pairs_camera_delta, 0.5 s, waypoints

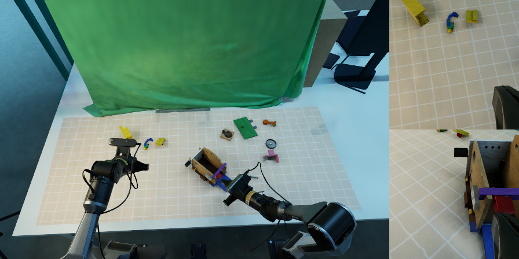R 120 215 976, -63 -24 74, 68 -63 37, 0. L -218 117 860, 8 2 100, 99 9 -8, 0. Camera 1027, -2 -56 -83

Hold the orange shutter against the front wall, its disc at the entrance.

R: position x=+30 y=-38 z=-14 rotation rx=+3.8 ry=+9.2 rz=-3.4 | L: position x=+0 y=-1 z=+0 rotation rx=+0.1 ry=-0.1 rz=+0.1
